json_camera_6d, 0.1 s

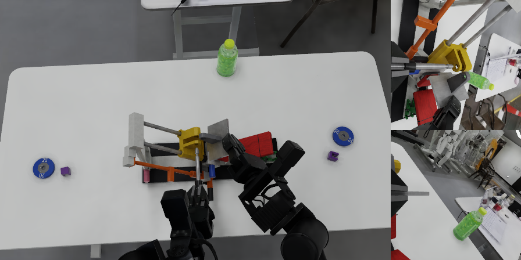R 85 27 960, -39 -66 65, 71 23 66, 6. L 6 149 915, 12 -54 83, 96 -14 -24, 10. Camera 1107, 0 -37 -93
{"right": {"position": [0.085, 0.027, 0.960], "rotation": [0.587, -0.716, -0.377, 0.711, 0.233, 0.664], "gripper": 0.006}, "left": {"position": [0.006, 0.149, 0.915], "rotation": [-0.247, -0.829, -0.502, 0.961, -0.143, -0.237], "gripper": 0.010}}

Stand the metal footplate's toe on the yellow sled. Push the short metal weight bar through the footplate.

{"right": {"position": [0.082, 0.029, 0.963], "rotation": [0.578, -0.722, -0.381, 0.717, 0.226, 0.659], "gripper": 0.000}, "left": {"position": [0.007, 0.149, 0.915], "rotation": [-0.247, -0.829, -0.502, 0.961, -0.142, -0.237], "gripper": 0.000}}
